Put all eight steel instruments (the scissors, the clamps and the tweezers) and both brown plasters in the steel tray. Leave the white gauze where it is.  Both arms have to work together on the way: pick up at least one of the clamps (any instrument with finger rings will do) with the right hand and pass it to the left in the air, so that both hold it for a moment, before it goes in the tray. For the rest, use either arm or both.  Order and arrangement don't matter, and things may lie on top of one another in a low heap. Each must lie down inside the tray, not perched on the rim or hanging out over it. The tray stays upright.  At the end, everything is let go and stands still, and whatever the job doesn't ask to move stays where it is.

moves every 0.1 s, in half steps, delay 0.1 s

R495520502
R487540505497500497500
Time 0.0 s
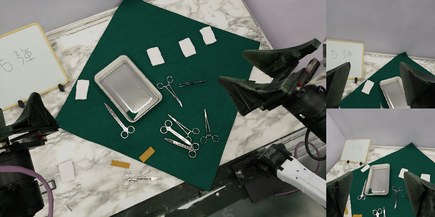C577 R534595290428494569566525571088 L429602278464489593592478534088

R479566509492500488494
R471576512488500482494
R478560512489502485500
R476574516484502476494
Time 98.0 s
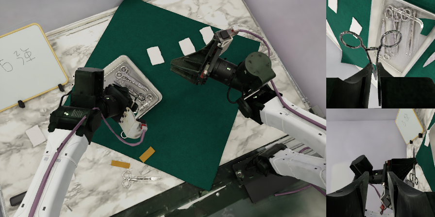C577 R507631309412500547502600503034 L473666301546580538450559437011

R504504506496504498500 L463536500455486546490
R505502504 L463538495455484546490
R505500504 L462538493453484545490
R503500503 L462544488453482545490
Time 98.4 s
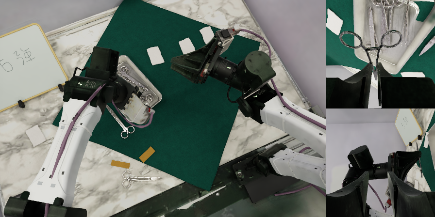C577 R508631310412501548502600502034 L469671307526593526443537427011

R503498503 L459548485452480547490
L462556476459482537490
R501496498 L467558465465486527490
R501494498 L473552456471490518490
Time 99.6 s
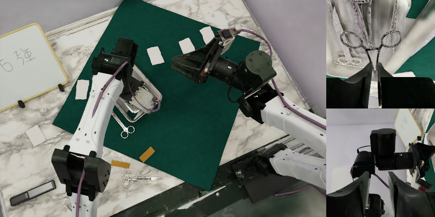C577 R508631310413502549502600501034 L464686308502600508444507417011

L496530479488498502490
L495524481489498500490
L497518481491498501490
L498508484491498501490
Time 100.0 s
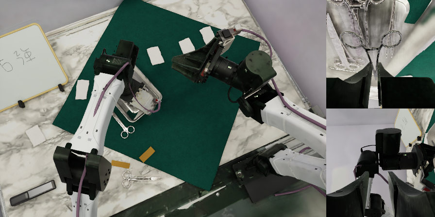C577 R508631310413502549502600501034 L463689308502600506444506417011

L497508486491498501490
L496508483491498501490
L497504486494498500490
L498498488
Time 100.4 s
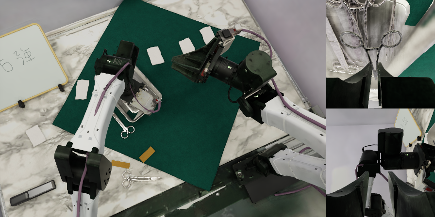C577 R508631310413502549502600501034 L463690307501600505444505417011

L498496488
L498496488
L498496490
L499496493
L500496496
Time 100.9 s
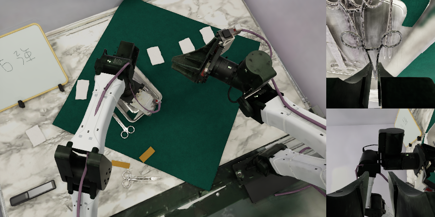C577 R508631310413502549502600501034 L463690306501600503445503417011

L502496496
L503496499
L503498499
L503496499
L503496499
L502494501
L501492503
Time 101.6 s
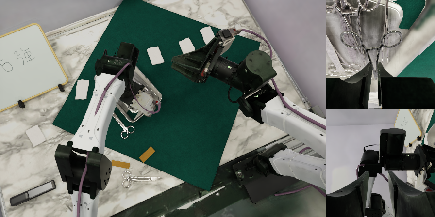C577 R508631310413502549502600501034 L463691305501600501445502417011

L500490504
L502492505
L502490505
L502490505
L500490504
L500492504
L500494504
hold
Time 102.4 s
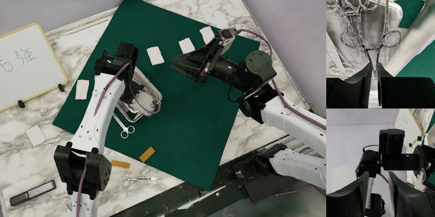C577 R508631310413501549502600501034 L463690305502600503445503417011

hold
L501504503
L501504503
L501500503500500500514
L499498502500500500513
L499476502502500501511
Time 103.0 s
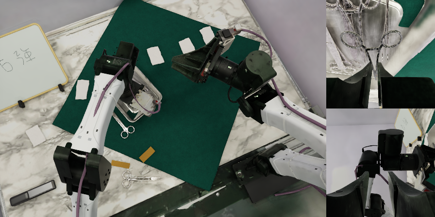C577 R508631310413501549502600501034 L463690305502600503445503417022

L501456503504500500500
L506428485504498500500
L507406462
L514418430497490501500
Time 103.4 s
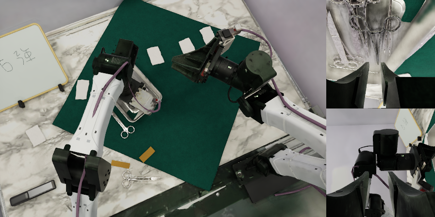C577 R508631310413501549502600501034 L463684306502600506446506416023

L521440407495486502500
L526476390488480502500
L522502420490484502500
L521514435495480502500
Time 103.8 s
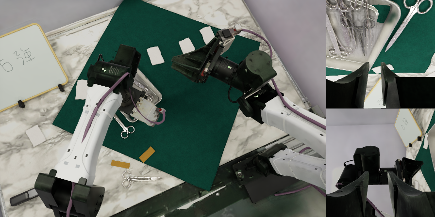C577 R508631310413501549502600501034 L467673290501600503451503413023

L520518437500476500500
L520518420500474500500
L522506438503480499500
L528498444507478499506
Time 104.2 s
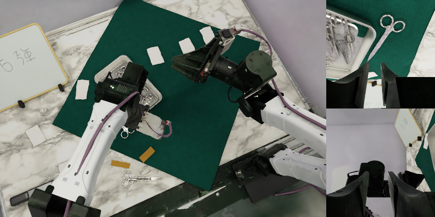C577 R508631310413501549502600501034 L469675278500600500459500409023

L526504444504476500506
L524516421500472500505
L522514436499478502500
L522512438502478501500
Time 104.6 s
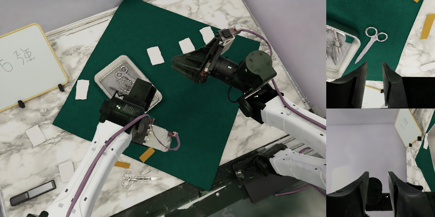C577 R508631310413501549502600501034 L473674267500600502468502405028

L522512436502476501500
L522516420500472500500
L518514436499478502500
L522512438502476501505
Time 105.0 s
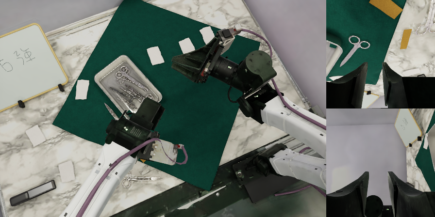C577 R508631310413501549502600501034 L476674256500600503477503403028

L521514433500474500505
L524518417499472502500
L520514432499478502500
L518518440499478502500
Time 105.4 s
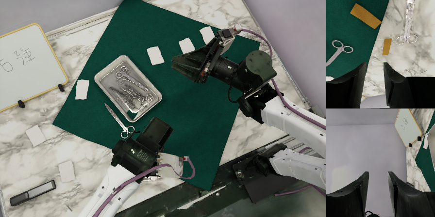C577 R508631310413501549502600501034 L479675244500600504487504401033

L515524448499480502500
L514532445498482504500
L515530448498484504500
L514524462499486502500
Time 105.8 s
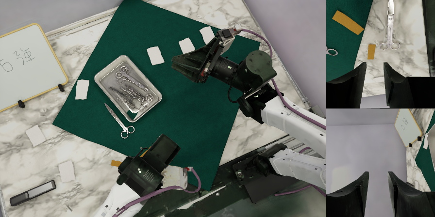C577 R508631310413501549502600501034 L481677236499600503494503400033

L507526477499490502500
L505530487499492502500
L505532489
L504532491
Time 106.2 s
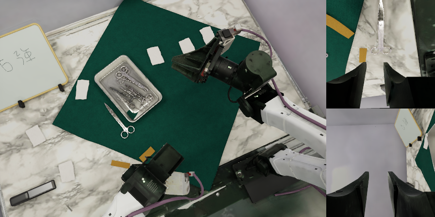C577 R508631310413501549502600501034 L482679232499600504498504400033

L506530492
L505530493
L505530493
L504524495
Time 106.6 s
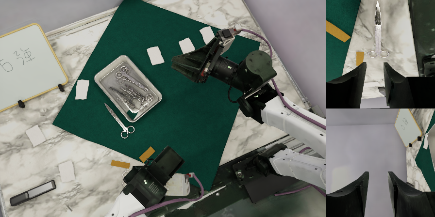C577 R508631310413501549502600501034 L483681231499600504499504400033

L502520496
L503516499
L501516498
L501514498
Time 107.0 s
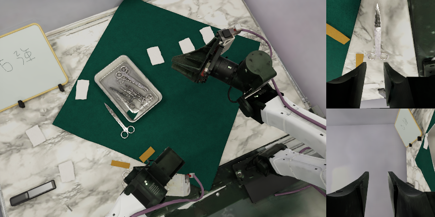C577 R508631310413501549502600501034 L483682231500600504499504400033

L500514496
L500514496
L499512497
L498510499
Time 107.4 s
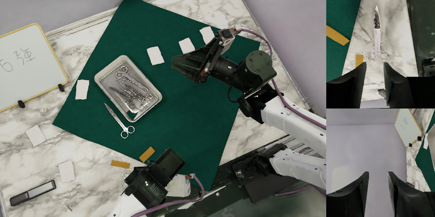C577 R508631310413501549502600501034 L483683231499600504499504400033

L497508501
L497506501
hold
hold
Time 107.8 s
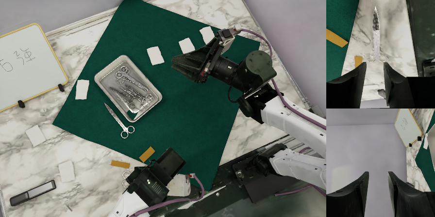C577 R508631310413501549502600501034 L483684231499600503499503400033

hold
L496520498
L494536498
L493546495
L497542501
